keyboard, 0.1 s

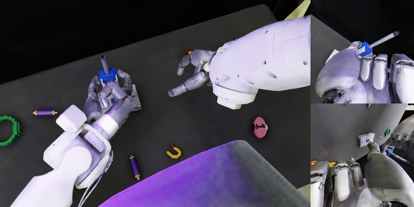R 63 642 314, -55 82 -17, -34 -41 -85, 72, tips -39 -54 204, -36 -137 202, -14 -76 99, 6 -79 90, 22 -88 79. L -114 599 316, -26 -2 96, 97 1 26, 40, tips -48 72 198, -44 122 198, -18 73 100, 1 74 93, 22 80 85. Camera 789, 0 93 38, 100 0 0

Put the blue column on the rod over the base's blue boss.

R> z2 L> f5 x40
